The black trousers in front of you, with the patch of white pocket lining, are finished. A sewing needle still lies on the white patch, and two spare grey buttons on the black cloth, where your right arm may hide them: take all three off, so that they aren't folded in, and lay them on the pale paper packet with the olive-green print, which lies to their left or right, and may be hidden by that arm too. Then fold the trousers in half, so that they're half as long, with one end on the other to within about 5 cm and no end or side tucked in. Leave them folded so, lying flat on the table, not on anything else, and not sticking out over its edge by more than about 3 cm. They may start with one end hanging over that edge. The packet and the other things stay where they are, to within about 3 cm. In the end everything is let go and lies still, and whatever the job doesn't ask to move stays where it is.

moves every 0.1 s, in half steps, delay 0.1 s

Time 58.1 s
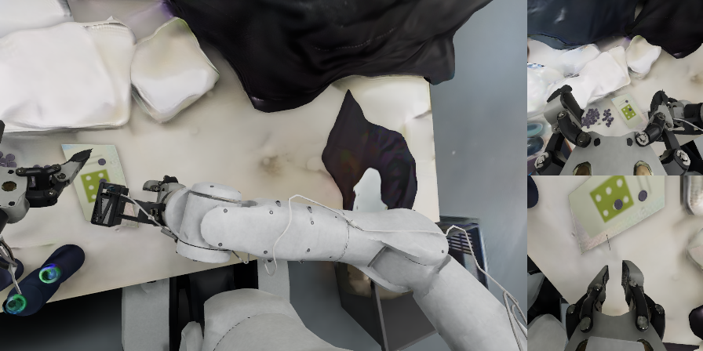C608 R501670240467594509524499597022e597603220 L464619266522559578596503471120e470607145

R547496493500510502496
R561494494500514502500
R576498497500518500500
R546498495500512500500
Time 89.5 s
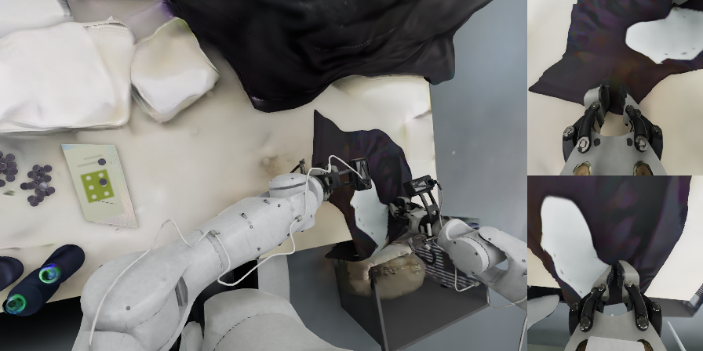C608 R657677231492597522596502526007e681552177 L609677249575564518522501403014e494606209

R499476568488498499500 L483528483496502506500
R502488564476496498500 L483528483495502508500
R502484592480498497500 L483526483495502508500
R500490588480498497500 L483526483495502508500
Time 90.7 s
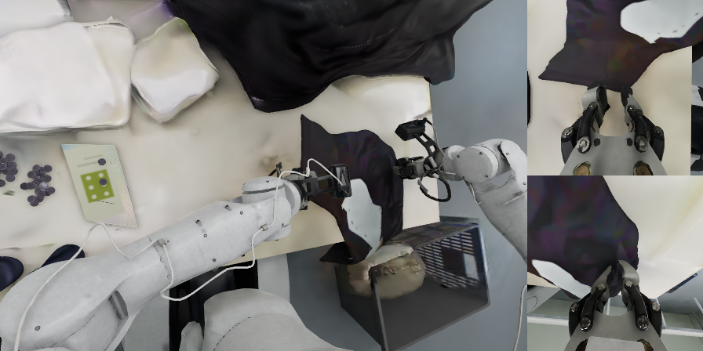C608 R658678255495600494596506529007e673578190 L589672245571570513518500402021e472606208

R499502508 L448476493498502498507e447494480
R500504506 L430478495500500500505
R497502508 L460480497
R497500508 L460482495500502498507
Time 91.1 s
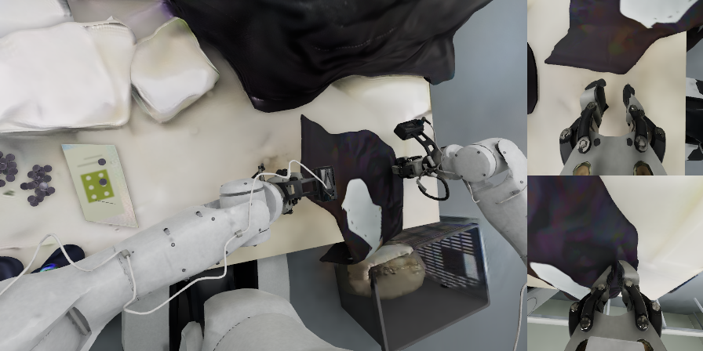C608 R658679255496600494596506529007e672579191 L578669243570570512517500401028e462604205

R498498506 L446480492498504500507
R500496506 L430480495500502500505
R500496506 L460484497
R500496506 L460484495500502498507
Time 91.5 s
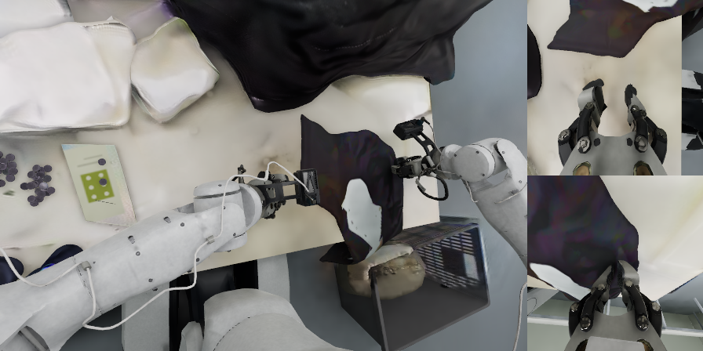C608 R658679255496600494596506529007e672579191 L566667242570571511515500401034e453600202

R500496506 L448480493498504498507
R500498506 L430482495500502500505e448474472
R500498504 L460486497e469486478
L460486495500502500507
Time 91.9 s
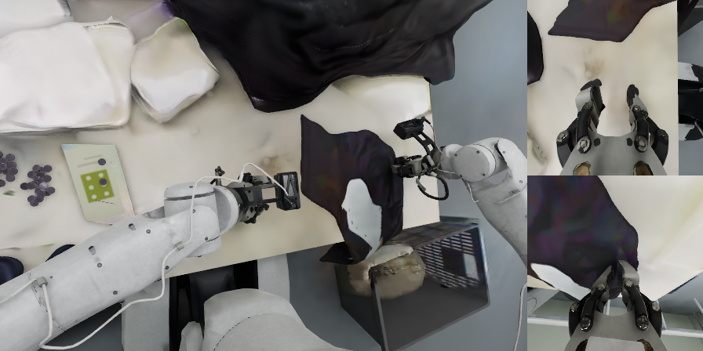C608 R658679255495600494596506529007e672579191 L555666240569571509513499401041e444595199

L446482494500504500507
L430482497500502500505
L460486497
L460488495500502500500
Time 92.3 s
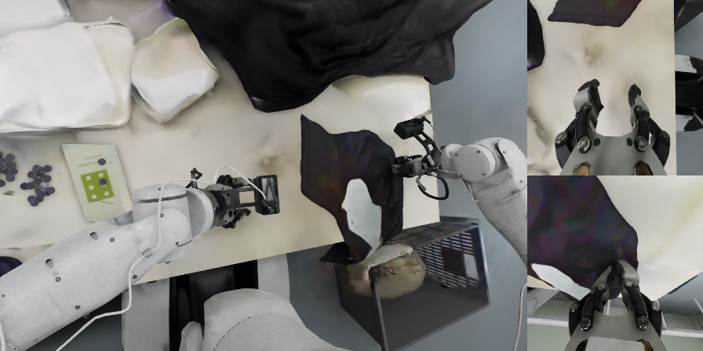C608 R658679256495600495596506529007e672579191 L544664238569572507511499401047e436589196

L446484492
L428486495500502500500
L458488497e477478478
L460488497e479480479
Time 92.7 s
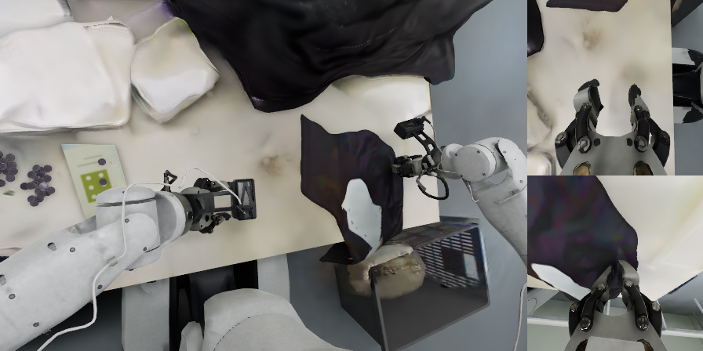C608 R658679256495600495596506529007e672579191 L533662237568573505509498400047e430583192

L446486492500502500500
Re504490504 L434490494
Re504490504 L460490499502502500500
R504500498 L468492498
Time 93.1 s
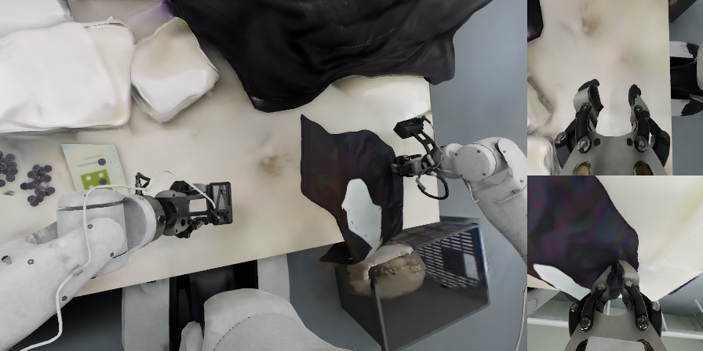C608 R658678256495600495596506529007e672579191 L522661235567574504508498400047e425577188

L470490498
L468492498
L476492498
L482492501
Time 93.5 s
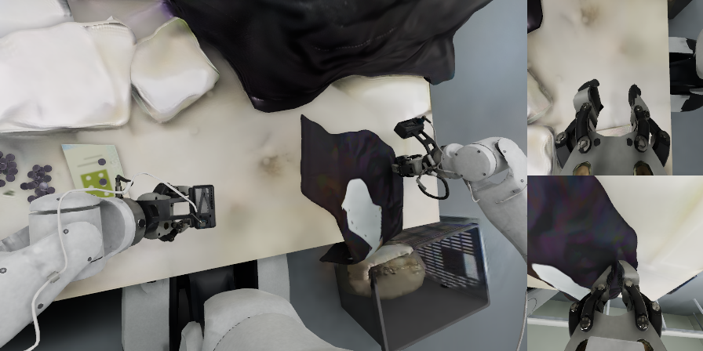C608 R658678256495600495595506529007e672578191 L516660234568574504508498400047e423572187

L488492501
L490492501
L492494501
L492494501
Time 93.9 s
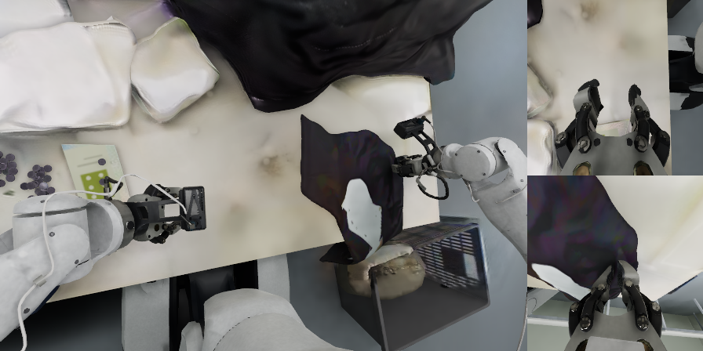C608 R658678256495600495596506529007e672578191 L513660234568574504508498400047e422570186

L492494501
L492494501
L498494502
L502494504
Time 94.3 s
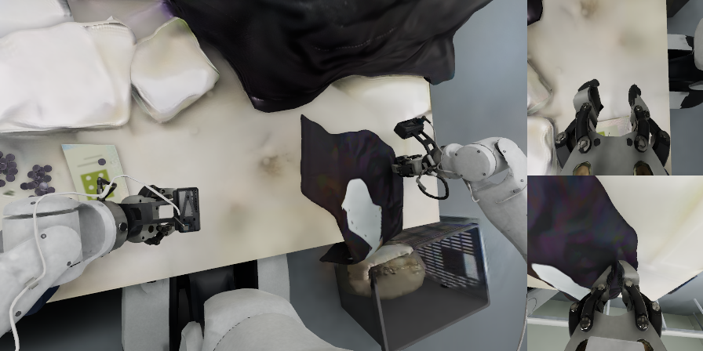C608 R658678256495600495596506529007e672578191 L511660233568574504508498400047e421569185

L504494504
L504494504
L504494504
L504494504
L504496502
